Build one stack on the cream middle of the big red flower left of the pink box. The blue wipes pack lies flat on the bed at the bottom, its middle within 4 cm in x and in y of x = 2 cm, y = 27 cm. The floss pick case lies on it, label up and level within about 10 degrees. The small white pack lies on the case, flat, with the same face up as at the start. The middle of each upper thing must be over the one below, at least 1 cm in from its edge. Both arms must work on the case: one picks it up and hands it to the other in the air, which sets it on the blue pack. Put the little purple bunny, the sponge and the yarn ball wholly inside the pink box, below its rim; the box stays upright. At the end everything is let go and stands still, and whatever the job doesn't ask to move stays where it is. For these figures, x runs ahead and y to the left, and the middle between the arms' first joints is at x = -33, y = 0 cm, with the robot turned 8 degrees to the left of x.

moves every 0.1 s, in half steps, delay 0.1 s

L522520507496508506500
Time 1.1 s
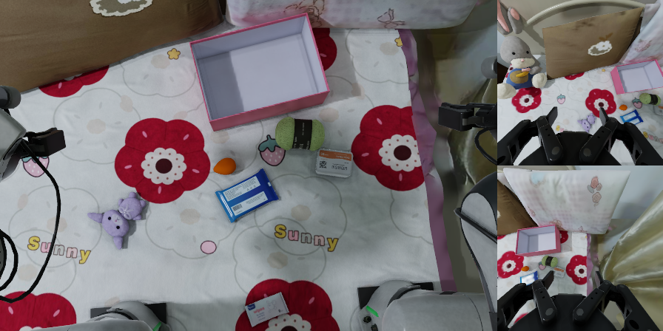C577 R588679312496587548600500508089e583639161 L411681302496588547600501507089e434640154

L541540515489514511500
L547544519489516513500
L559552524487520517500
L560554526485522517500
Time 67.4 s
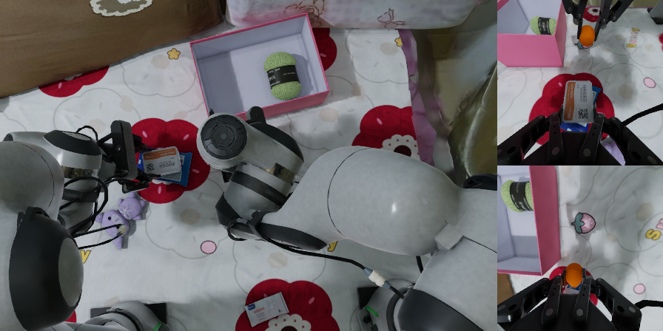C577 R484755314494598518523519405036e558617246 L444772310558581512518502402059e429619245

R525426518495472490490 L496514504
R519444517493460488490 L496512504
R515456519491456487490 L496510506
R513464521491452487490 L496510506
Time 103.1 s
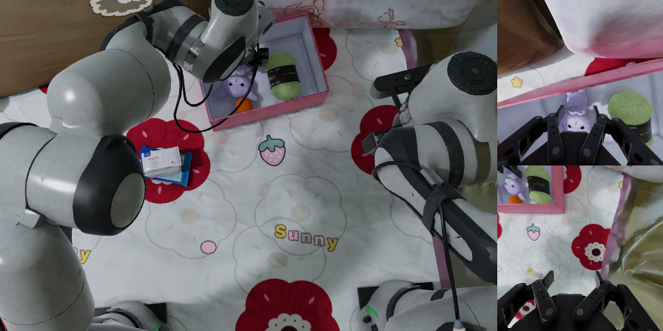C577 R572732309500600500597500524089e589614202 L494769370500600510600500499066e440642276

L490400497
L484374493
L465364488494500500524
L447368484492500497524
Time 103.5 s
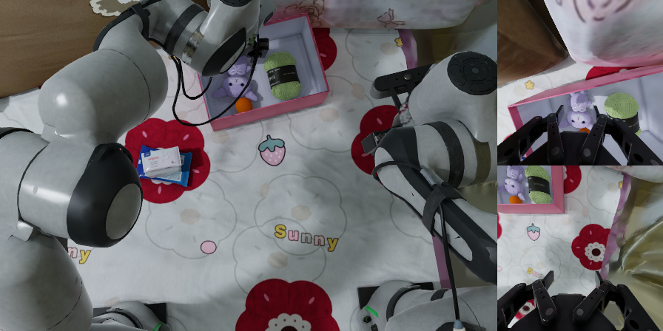C577 R572732309500600500597500524089e589614202 L493758372498599513600502500066e439638272

L433392484492502495523
L427416483492504495512
L449452477490504493500
L478478474490504493500
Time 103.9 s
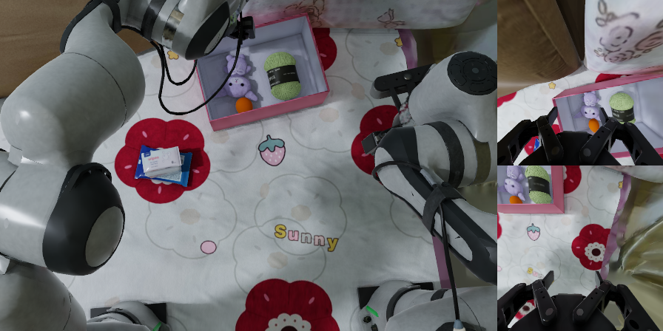C577 R572732309500600500597500524089e589614202 L482741374497599514600503501089e436631265

L502494474490506493500
L514498475490506493500
L515496479490506493500
L511494483490506493500
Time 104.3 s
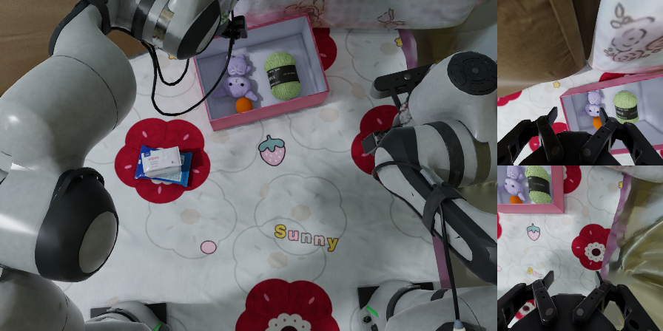C577 R572732309500600500597500524089e589614202 L480740373497599513600503501089e435629263

L505492486492504493500
L500492494496502496500
L498492498
L500494500
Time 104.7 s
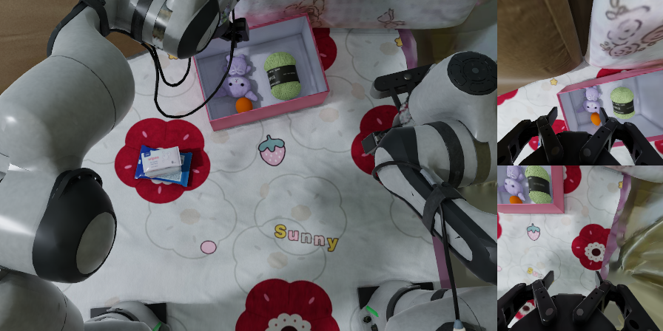C577 R572732309500600500597500524089e589614202 L481740371500600510600500499089e435629263

hold
hold
hold
hold
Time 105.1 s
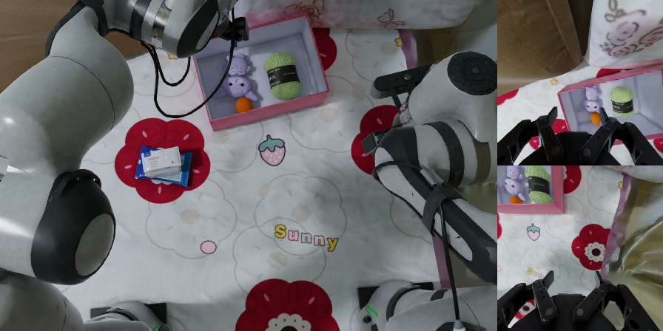C577 R572732309500600500597500524089e589614202 L481739371500600509600500499089e435629263

hold
hold
hold
hold
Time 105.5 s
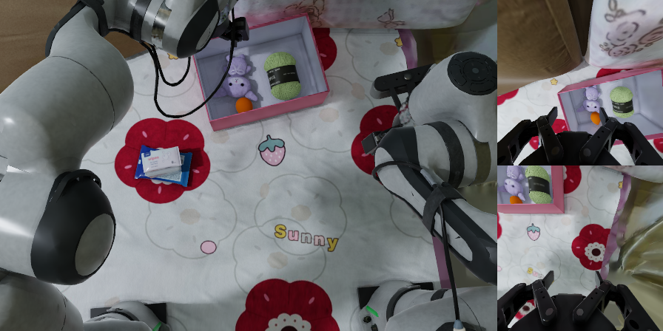C577 R572732309500600500597500524089e589614202 L481739371500600509600500499089e435629263

hold
hold
hold
hold
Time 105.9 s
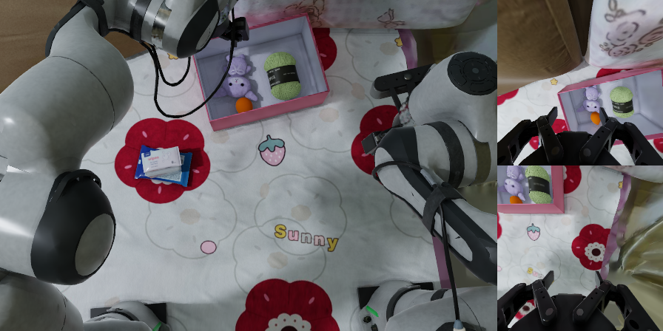C577 R572732309500600500597500524089e589614202 L481739371500600509600500499089e435629263

hold
hold
hold
hold
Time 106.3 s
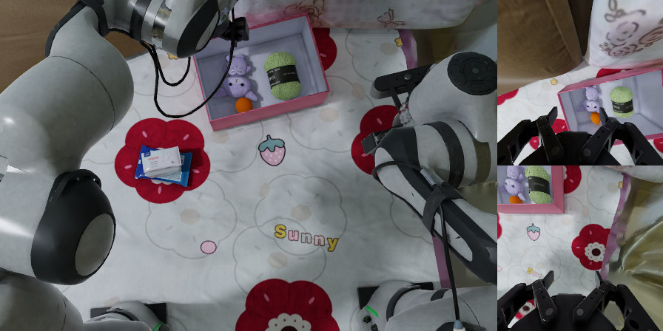C577 R572732309500600500597500524089e589614202 L481739371500600509600500499089e435629263

done
